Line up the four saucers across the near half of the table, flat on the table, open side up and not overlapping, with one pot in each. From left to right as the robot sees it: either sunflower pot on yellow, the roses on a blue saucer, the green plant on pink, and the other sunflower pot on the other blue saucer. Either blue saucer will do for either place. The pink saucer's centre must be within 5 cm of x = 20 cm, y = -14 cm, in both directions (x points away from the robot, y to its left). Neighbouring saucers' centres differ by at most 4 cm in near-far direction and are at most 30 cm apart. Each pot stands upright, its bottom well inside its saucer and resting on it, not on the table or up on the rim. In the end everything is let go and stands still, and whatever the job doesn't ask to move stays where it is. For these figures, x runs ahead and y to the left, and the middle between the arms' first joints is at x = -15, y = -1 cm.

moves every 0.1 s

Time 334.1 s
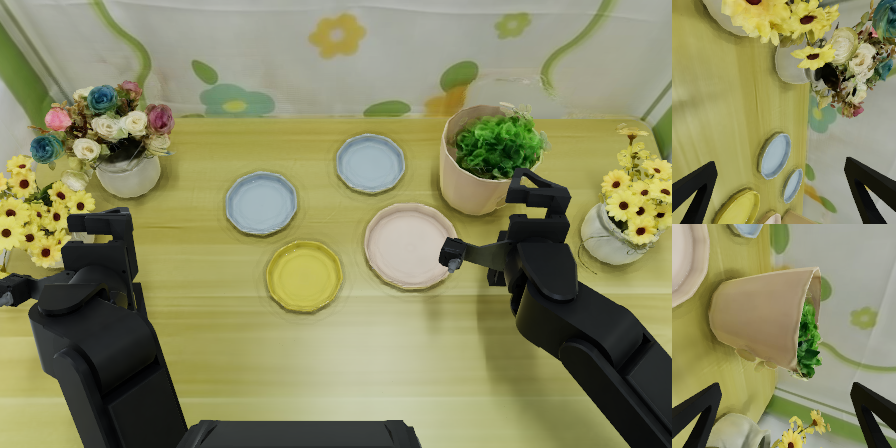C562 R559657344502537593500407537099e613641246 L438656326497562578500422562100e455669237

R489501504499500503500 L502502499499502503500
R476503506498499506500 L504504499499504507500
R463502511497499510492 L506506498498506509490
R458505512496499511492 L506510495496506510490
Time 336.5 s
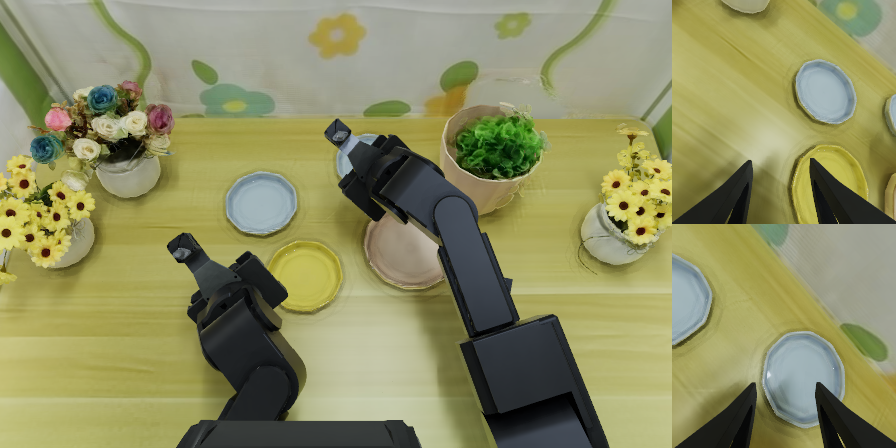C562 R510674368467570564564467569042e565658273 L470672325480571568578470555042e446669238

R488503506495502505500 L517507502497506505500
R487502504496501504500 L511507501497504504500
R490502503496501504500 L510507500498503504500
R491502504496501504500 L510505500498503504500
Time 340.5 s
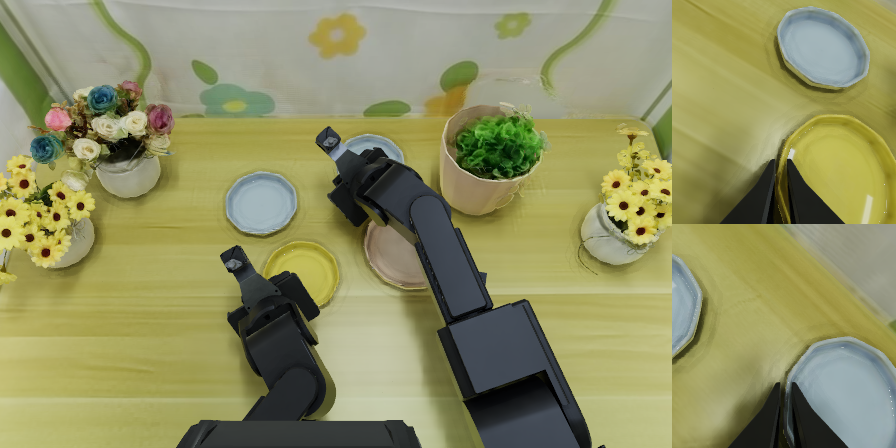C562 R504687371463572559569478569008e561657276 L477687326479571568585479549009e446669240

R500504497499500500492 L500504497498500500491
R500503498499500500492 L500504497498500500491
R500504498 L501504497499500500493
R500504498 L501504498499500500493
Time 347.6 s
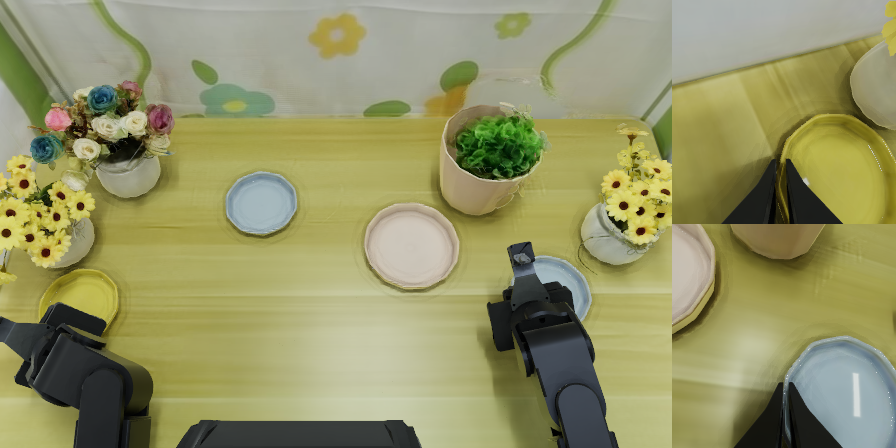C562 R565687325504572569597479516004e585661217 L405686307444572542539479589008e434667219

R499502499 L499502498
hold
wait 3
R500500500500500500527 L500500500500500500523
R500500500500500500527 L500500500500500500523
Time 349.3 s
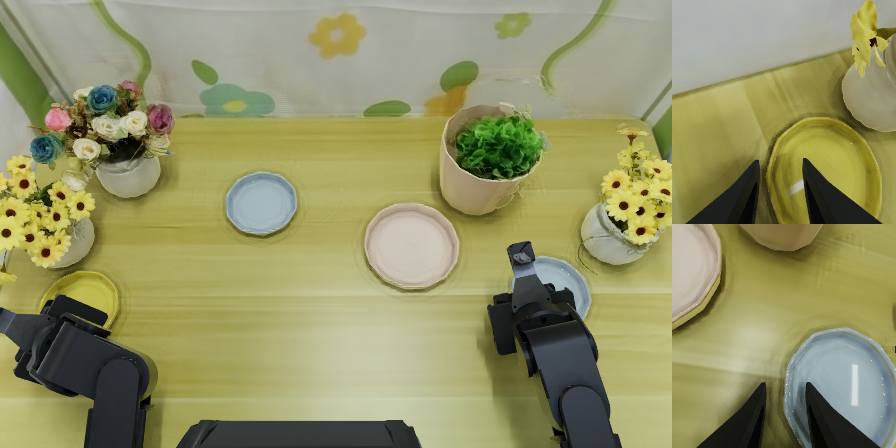C562 R563684323504575566596479518030e585661217 L406679310439568541539481590036e435668223

R466472514506487500500 L514480540510506515511
R474481513505490501500 L514497521503505509507
R475485511504491501500 L515503515502504508513
R470486511503488500500 L510494519506504515512
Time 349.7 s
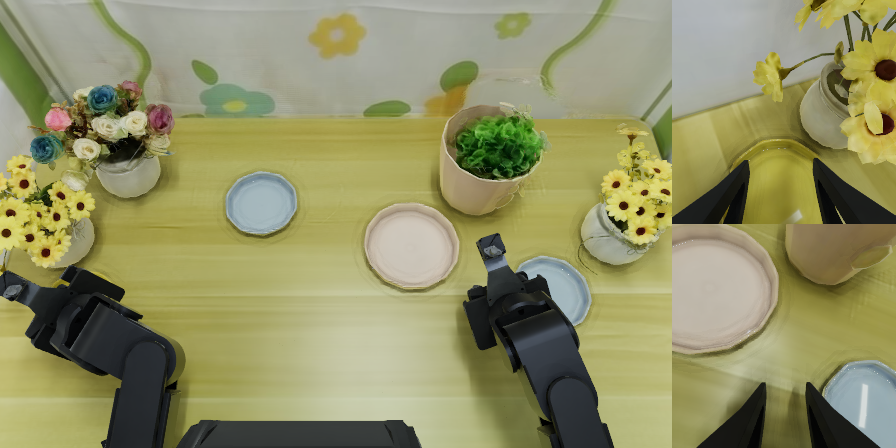C562 R552681325493574566593480532030e585662222 L408675318429552547545482587052e436668228

R475486511504491500500 L512498516503504508506
R476486512504491500506 L513500516502504508512
R469489509502488500506 L509494518505503514512
R475488511503491500500 L510498515503503509507
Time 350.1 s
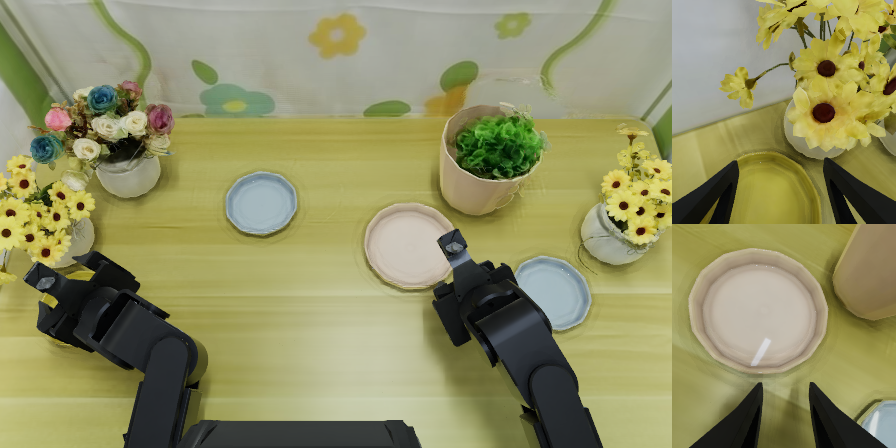C562 R541679326484574566587479545035e585662227 L411674322422537551550487586066e439669230

R476489512503492501500 L512500515503503509512
R468493509502489500500 L509495517505503514511
R474493509502491501500 L510499514502503509506
R475491511502493501500 L511500513502503508512
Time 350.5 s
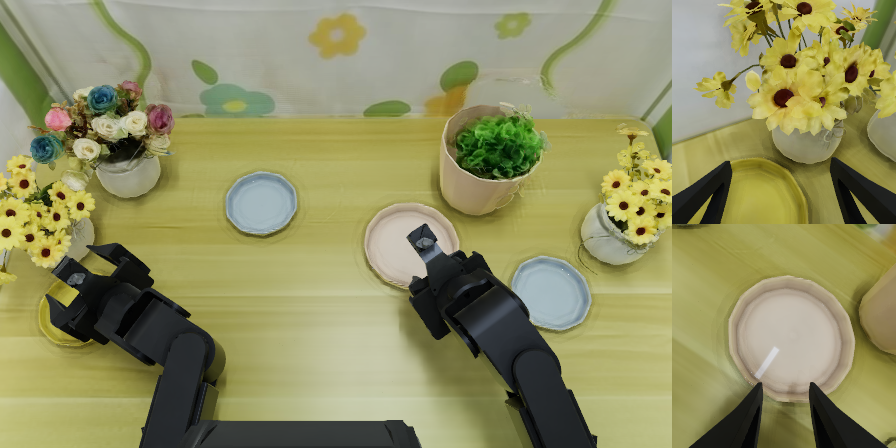C562 R533678328477573564581478555035e584662233 L412673326418522553553492585079e441669232

R474493509501492501500 L508495514504502511512e498499512
R470491510502491502500 L510498515503502509507e498499514
R480491509502495502500 L508497513502503506500
R485493507501496501505 L504498509501502505512
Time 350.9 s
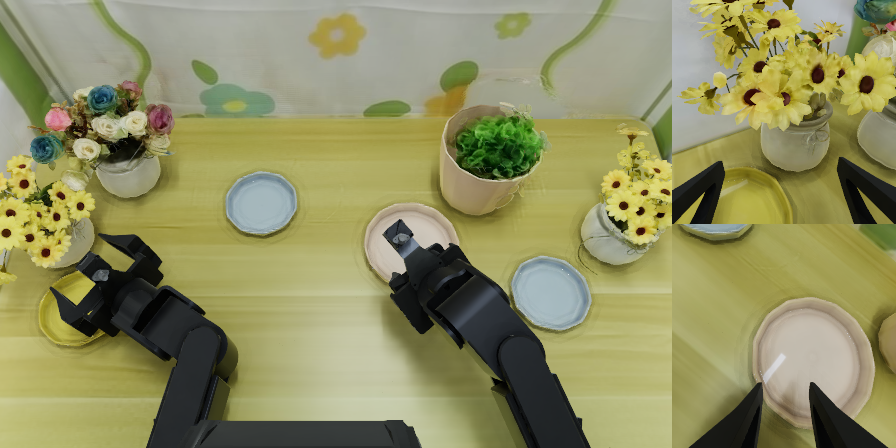C562 R525677329471574561576478562036e583663238 L414673329417511554554496584091e442669235

R483493507501495502505 L504496509502501506512
R482492508502495502500 L505496510502501505507
R485491508502496502500 L506497510502502503500
R486492507502497501500 L505497508502501503500
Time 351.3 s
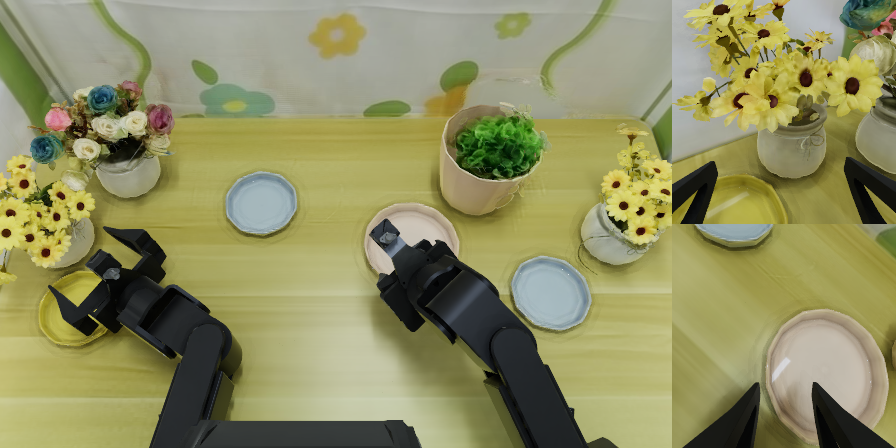C562 R521677330467574559572479566039e582663241 L415673330416504554554499584099e442669236

R487492507502497501500 L504497507502501503500
R486492507502497501500 L504497508502501503500e497499508
R488492507502497501500 L504496508502501503500e496499508
R490492507502498502500 L504495508501502503500
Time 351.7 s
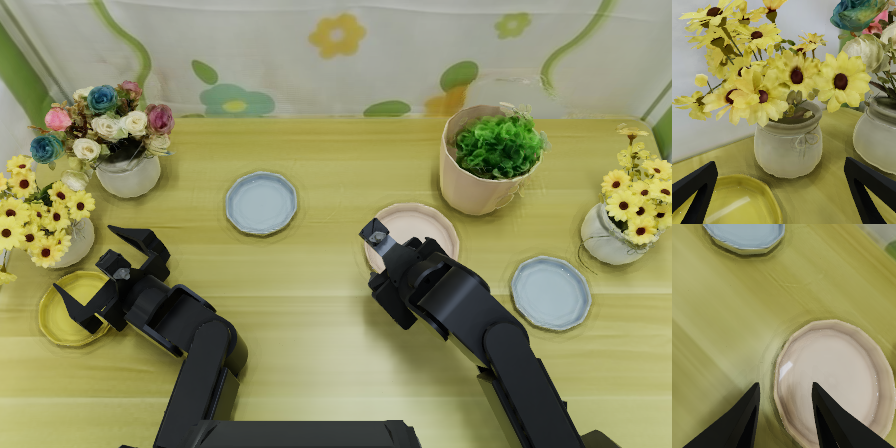C562 R518677330465574558569479569039e582663242 L416673331416501554554500584099e443669237

R492492506 L502495507
R494493505 L501495506
R494492505 L501495506
R494493505 L500494505
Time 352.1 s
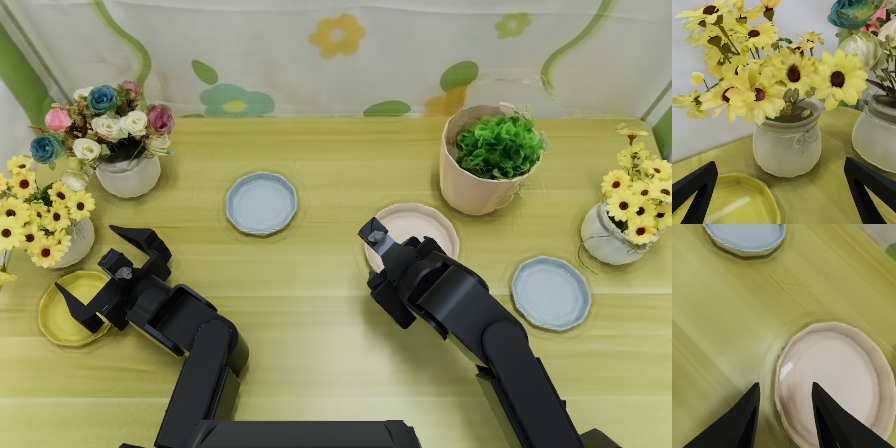C562 R518677330465574558569479569039e581663243 L416673331416501554554500584099e443669238

R494493505 L500494505
R495494504 L499495504
R498496503 L498496503
R499498501 L499498501
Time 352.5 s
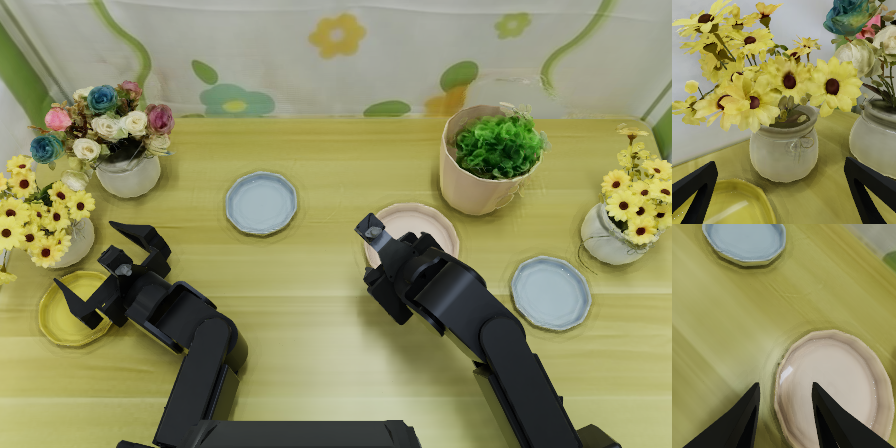C562 R517676331464573559569479569039e581663244 L416672332416500555555500584099e442669239

hold
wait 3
R499504500 L496500503
R499510500 L492501506
R499520499499500499492 L484500512
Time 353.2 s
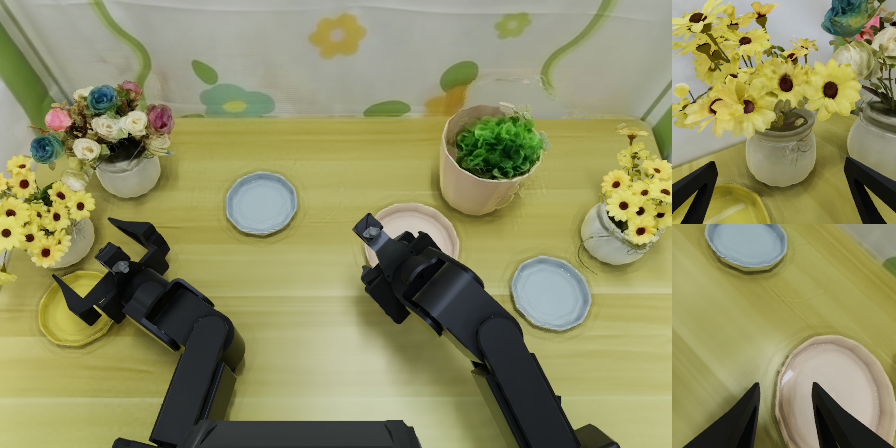C562 R516676332463571560569478569038e580663244 L415672334417500556556499583099e441668240

R500527497498500498492 L479502515
R500527496498500498494 L475502515
R501526494 L475503513
R502525493 L479504510
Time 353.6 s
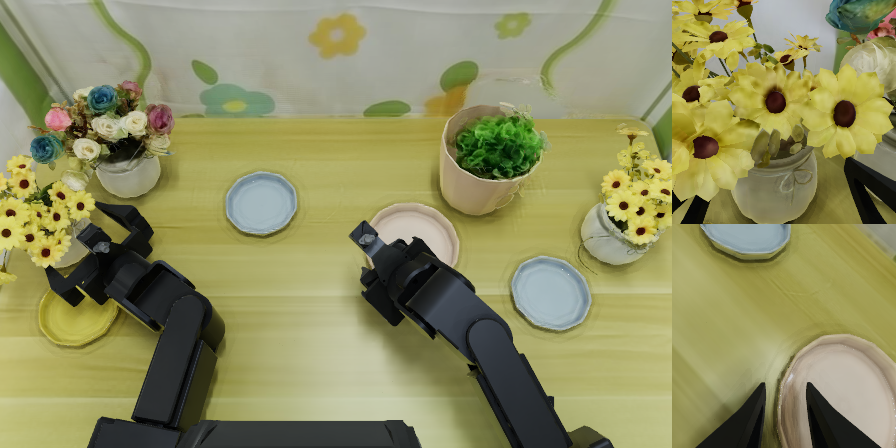C562 R515683333463571560568477569030e580663244 L408672341417499556556499583099e437667245

R503524493497501499500 L481504508
R502518493497501499486 L484504506
R502512493498501499486 L485503506
R501508493498500499486 L489502503
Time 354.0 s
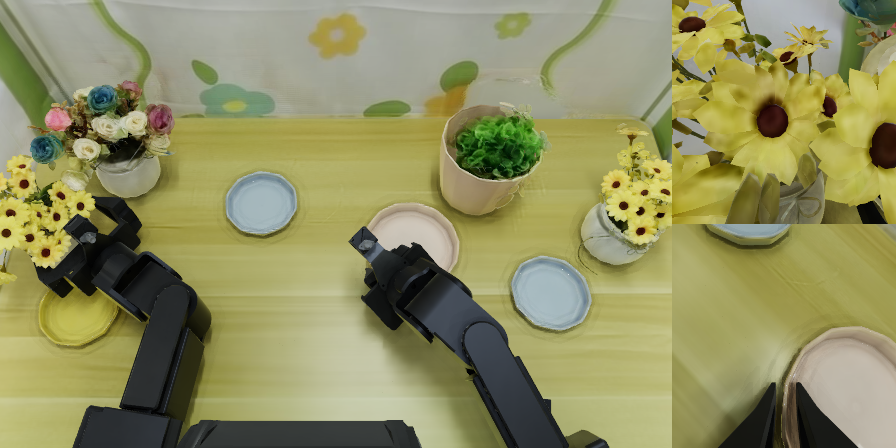C562 R515686333463571560569477569014e580663243 L404673344417499556556500583099e434666247

R502508493498500499494 L493502500
R502507494 L496503498
R502507494 L496503498
R501506495 L496503498
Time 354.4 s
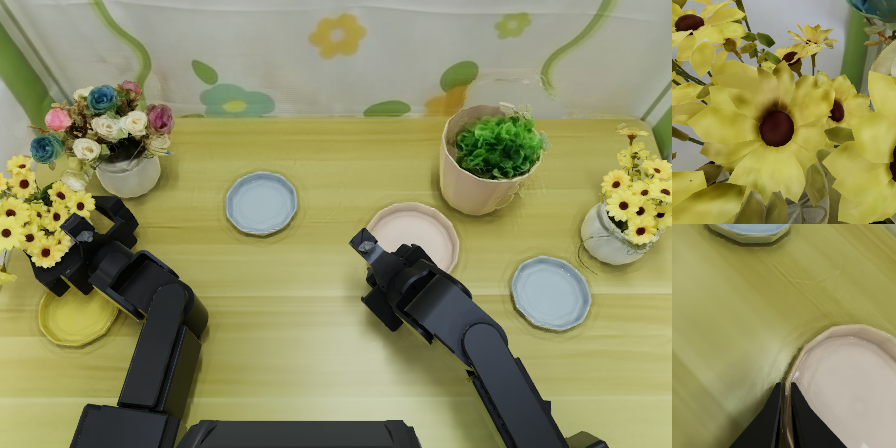C562 R515687333463571560569478569007e580663243 L403673344417499556556500583099e434666248

R501505495 L498502499
R501504496499500500493 L499501499500500500460
R501503498499500500493 L500501500500500500460
R502503497499500500495 L500501500500500500460
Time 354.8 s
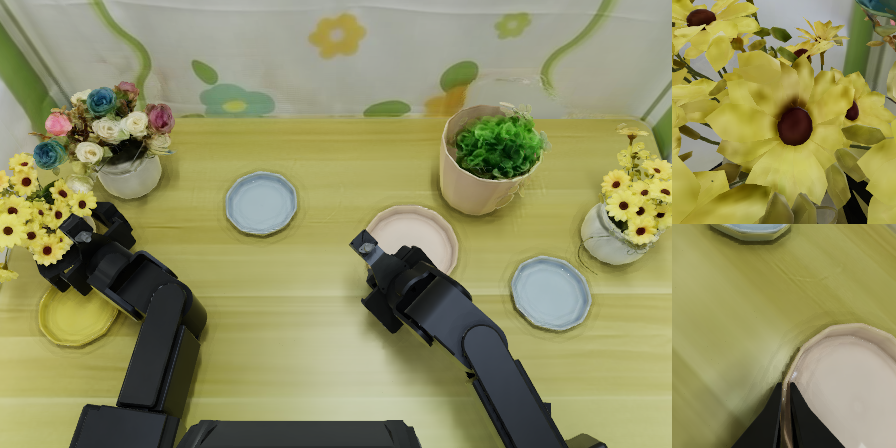C562 R515687332463572560569478569006e580663242 L402673344417499555555500583080e434666247

R502503498499500500495 L500501500500500499464
R502503498499500499495 L500501500500500499464
R502503498 L500500500500500500464
R502499498 L499497498
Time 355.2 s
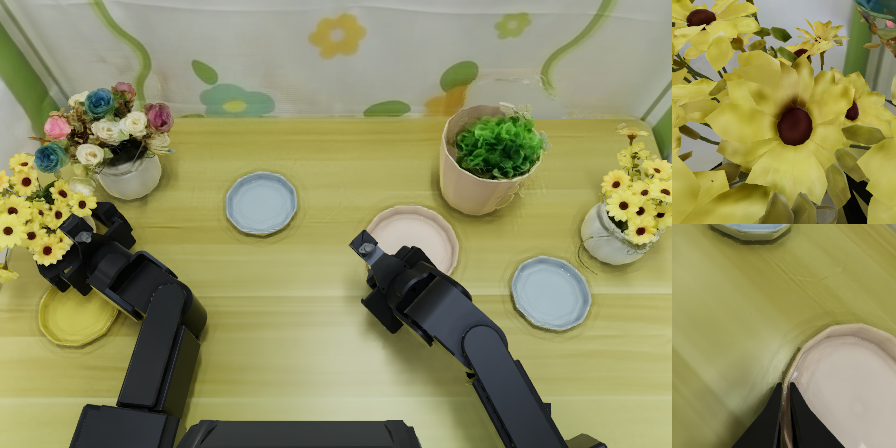C562 R515687332464572559569478569006e580663242 L402673344417499555555500583080e434666247

R501494498 L498493496
R500486500 L496486493
R500478502 L494481490
R499471504503500502496 L494476489502501502490
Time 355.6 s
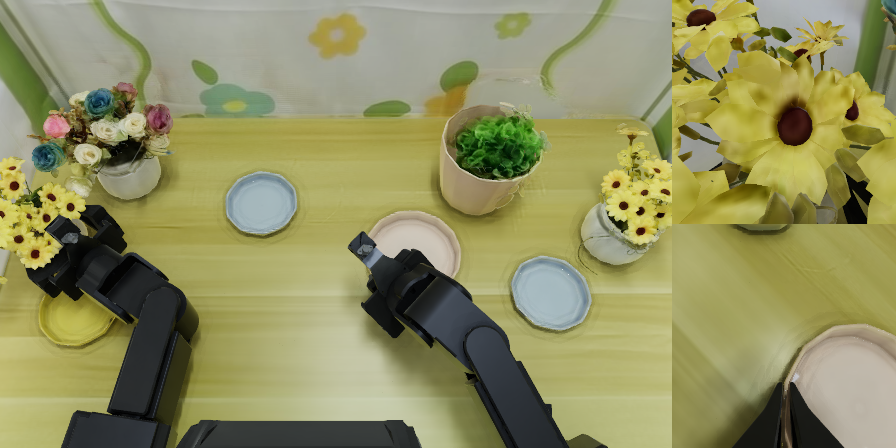C562 R515686329465576555568480570005e580663242 L399672341416503554554501584080e431666246

R499465507504500502496 L496471492503502502490
R499468510506500502496 L500476496504502503490
R498474512507500502496 L502484500504502503490
R499480511506500502496 L504493500
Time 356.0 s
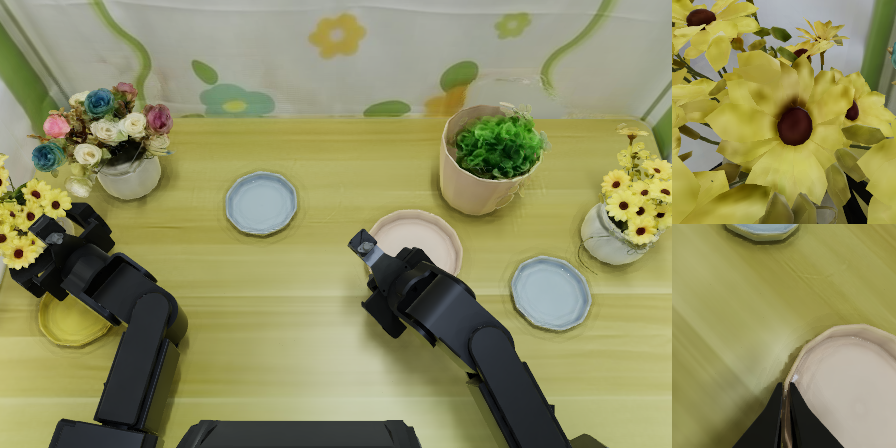C562 R515683328464576555568481571005e580663242 L398666339416501554554500584080e428666244

R500481511505500502496 L504494500
R500481512505501501496 L504495500
R500480512505501501496 L504494500
R499483510505500501496 L503495500
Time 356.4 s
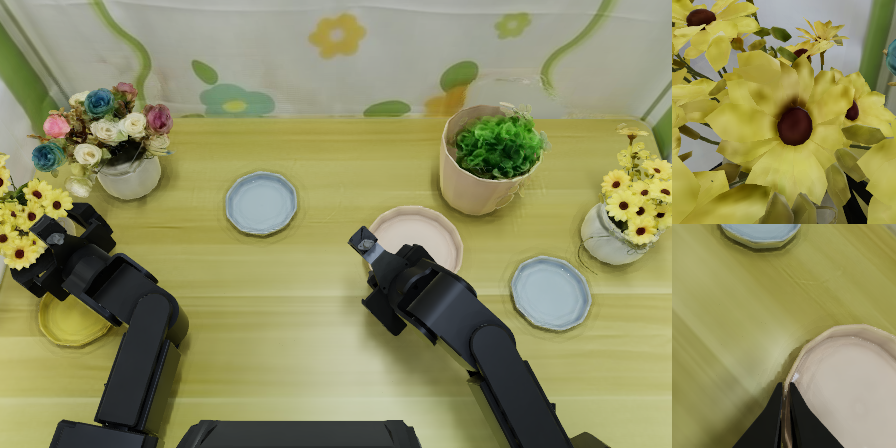C562 R515680330464574556568480570005e580663242 L398666339417500555555500583080e428666244

R499488508504500501496 L502496500
R500495504 L500497500
L500498500
hold
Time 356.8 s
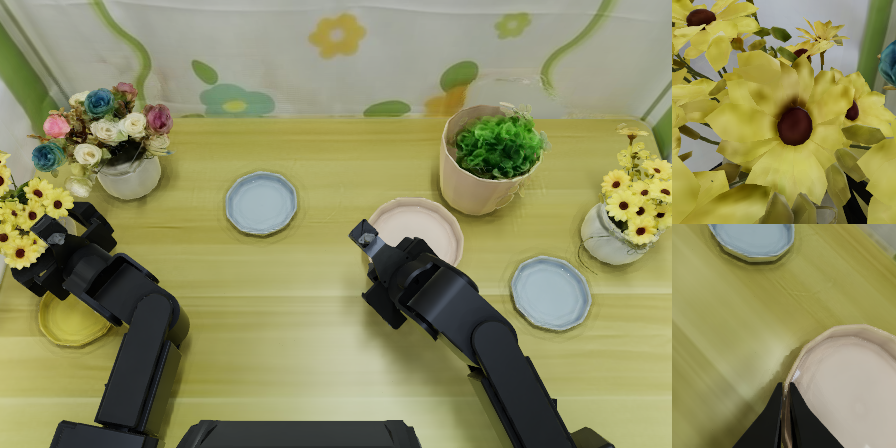C562 R515678331463573558568479570005e580663243 L399665339417500555555499583080e427666242

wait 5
R501502493 L505500493500503500490
R502503487 L509500485500507500490
R504505476 L515502474499512500490
R505510466 L517502469499515499490
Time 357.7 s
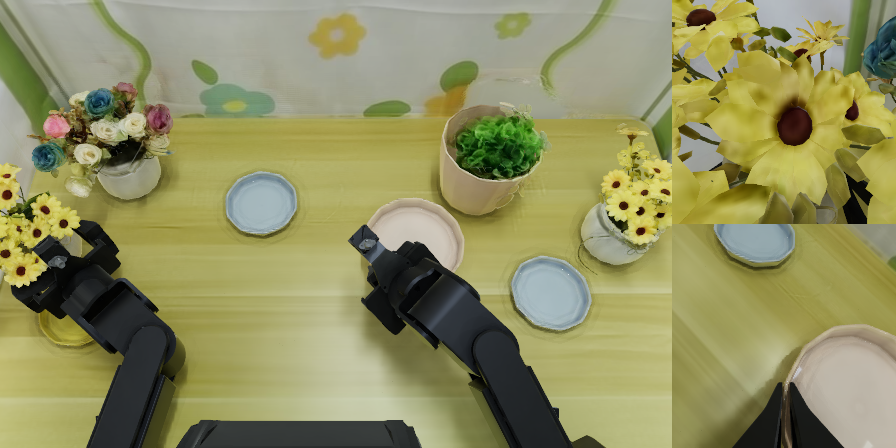C562 R515677327463571560569478569005e580663240 L403665333424499565565501576080e424666233

R506511470 L514500476500511499490
R507511475 L514498476501511499490
R506510477 L517497478502513498490
R506511476 L513499474500511499490
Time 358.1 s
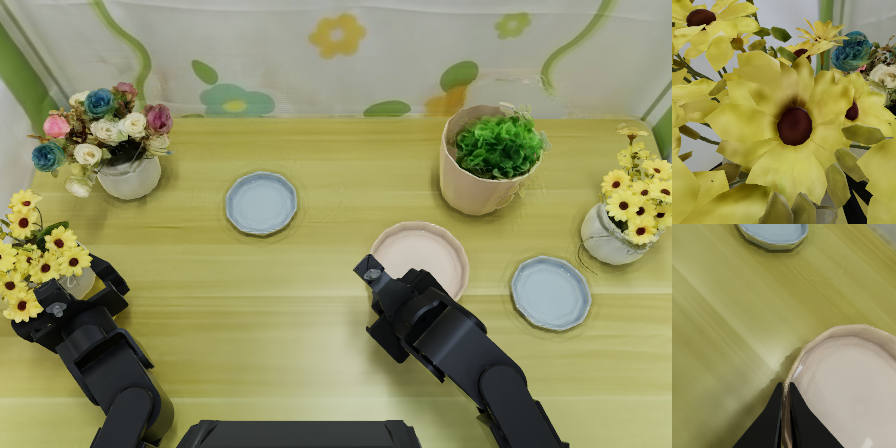C562 R516680320463571560569478569005e582663232 L409665323437499577577501563080e419663218

R505515480497500499496 L509506478499508499490
R504513489 L510505487501507499490
R503512492 L508507488500506499490
R504515490 L505509489499505498490
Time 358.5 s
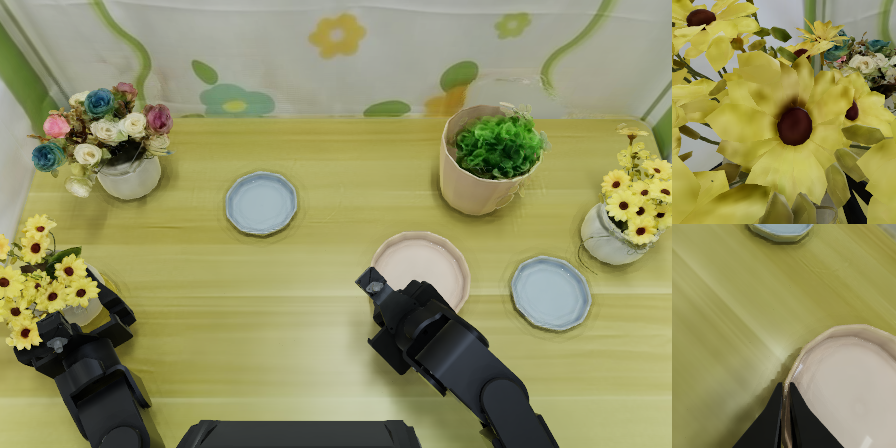C562 R516681318462570561569478569005e583663229 L413668317445498583583501555080e417661209

R504517490497499498496 L502509493
R504518491497499498496 L500508498
R504518492497500498496 L499510500
R504518491496500498496 L498513500
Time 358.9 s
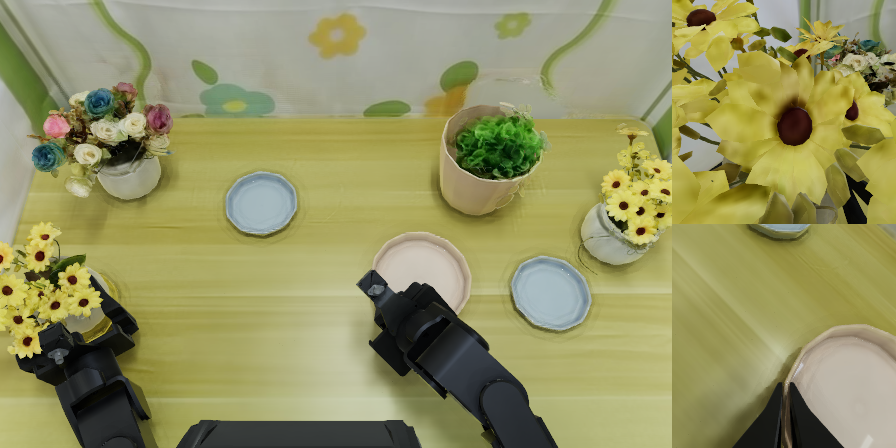C562 R517682318463570561569477568005e583663229 L414668316447497585585500553080e416660207

R503519491496500499496 L498515500
R503518491496500499496 L498516500
R503517491496500498496 L498512500
R503515491496500498496 L498509500
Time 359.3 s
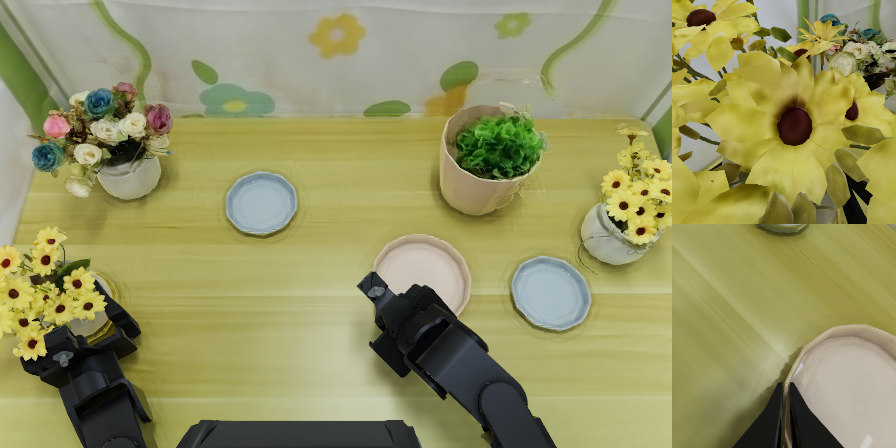C562 R517684318463570561569477568005e583663228 L414672316448498585585501552080e416660207

R502514491496499499496 L498506500
R502513491497499499496 L498505500
R502513491497500499496 L499504500
R501510492497499499496 L499502501
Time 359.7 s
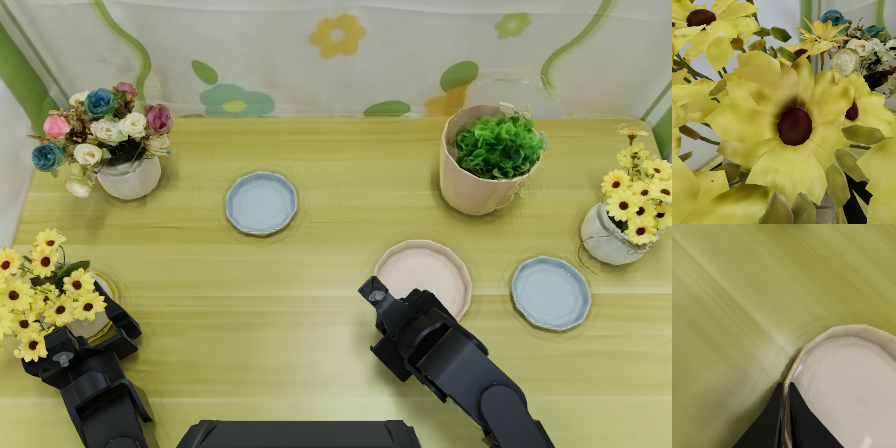C562 R518686316463571560569478569005e584663227 L414672316447499585585500553080e417660207

R501506495
hold
hold
hold
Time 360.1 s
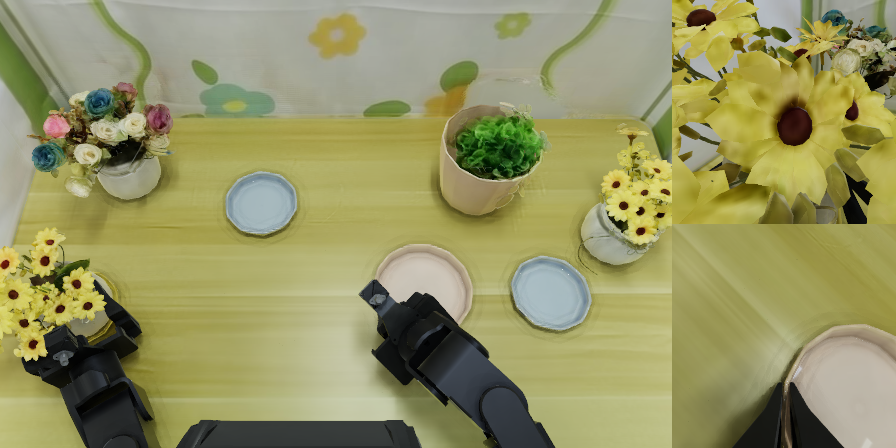C562 R518687316464572559569478569005e584662227 L414672316447499585585500553080e417660207

hold
R499500500500500500526 L500501500500500500520
R499500500500500500526 L500501500500500500520
R499500500500500500520 L500501500500500500519
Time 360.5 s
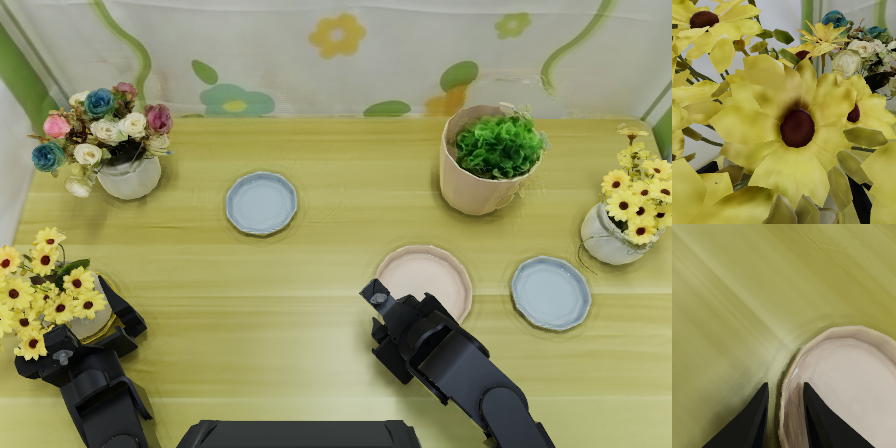C562 R518687316464572560569478569027e584662227 L414672316446498584584500554097e417660207

hold
L500502499
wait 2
R499497499 L502501496
R499494499 L504501493
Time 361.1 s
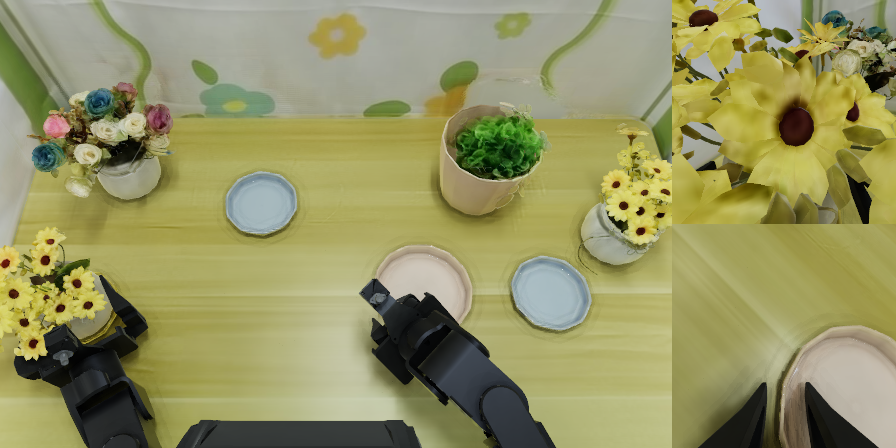C562 R518687316464573559569478569029e584662227 L414672316446498584584499554099e418660206

R500479502 L511500482
R502464505501501502500 L518499471
R502466509504502502500 L516498477
R510463521507504503500 L523496484499502497500
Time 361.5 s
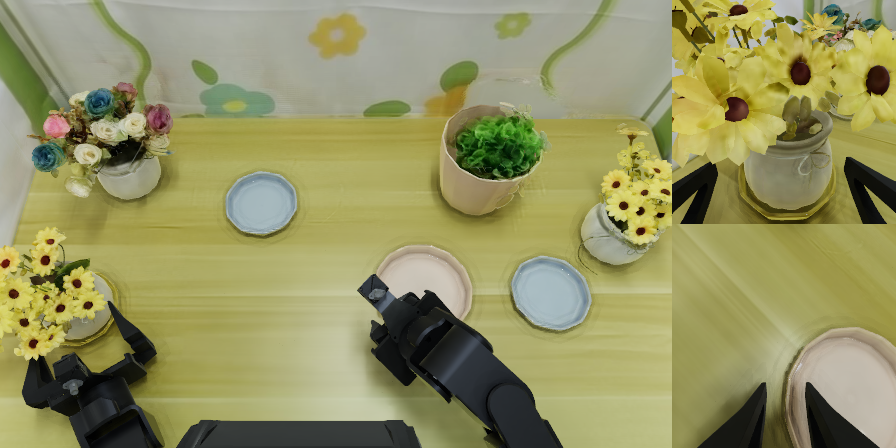C562 R518681314464575555569481570029e584662229 L417674308445501584584501555099e421659200

R518466527505506504500 L528492485498503497500
R518468526505505503500 L529494485498503495500
R521467527506505502500 L529498499495504492488
R522467526504506503500 L530497516493504490488
